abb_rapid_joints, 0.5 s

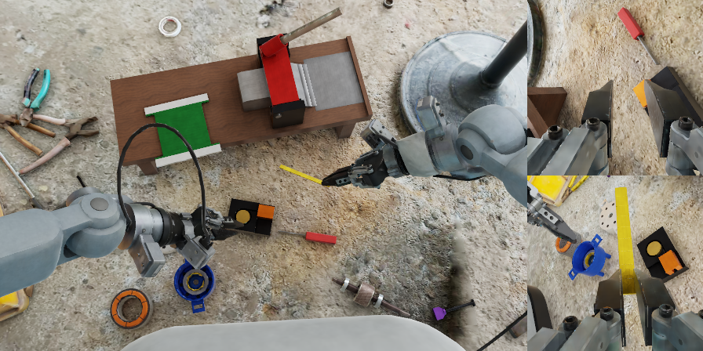R joints -19 28 -47 89 66 -27 -47, 374 -126 264, -3 80 -59, 70 -40 -59, 10. L joints 12 -30 72 -104 25 -14 13, 306 49 200, 9 -72 -69, -52 56 -65, 22. Camera 104 7 1197, 29 -2 -96, -5 -100 0
T_ROB_R: MoveAbsJ [-19.0,27.8,-46.6,88.7,65.6,-27.3,-46.8], vmax, fine, tool0;
T_ROB_R: g_MoveTo 9.6;
T_ROB_L: MoveAbsJ [11.8,-29.9,71.9,-104.4,24.6,-13.8,13.1], vmax, fine, tool0;
T_ROB_L: g_MoveTo 21.5;

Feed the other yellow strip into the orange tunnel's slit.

T_ROB_R: MoveAbsJ [-18.8,37.8,-51.5,71.4,58.6,-20.2,-65.7], vmax, fine, tool0;
T_ROB_R: g_MoveTo 0.0;
T_ROB_L: MoveAbsJ [15.9,-29.9,69.9,-102.9,17.3,-13.9,3.4], vmax, fine, tool0;
T_ROB_L: g_MoveTo 20.4;
